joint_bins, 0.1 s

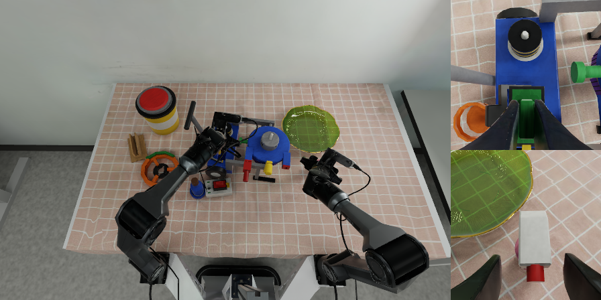R joints 26 82 -43 -59 46 101, 331 -296 129, 58 -41 -71, -59 -81 -1, 50. L joints -34 102 -92 16 55 -30, 399 72 194, 50 -7 -86, -18 -98 -3, 11. Camera -42 36 947, 47 2 -88, 1 -100 -2

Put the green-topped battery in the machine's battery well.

128 128 128 128 128 128 124 128 128 130 128 126 127 0
